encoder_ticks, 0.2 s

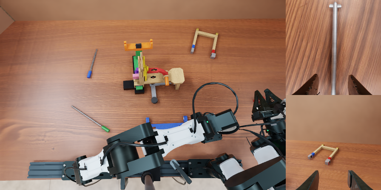R joints -61 71 13 53 -69 -4, 256 -391 202, 99 13 -4, 13 -99 -1, 35. L joints -73 128 92 -24 3 6, 156 -262 39, 9 -48 -87, -98 -19 0, 35. Camera 62 30 787, 31 0 -95, -1 -100 0
1349,2850,2193,2647,1261,2001,35,1219,3509,3091,1770,2086,2122,35

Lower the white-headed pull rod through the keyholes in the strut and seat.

1349,2850,2193,2647,1261,2001,36,1218,3531,3097,1798,2086,2116,36
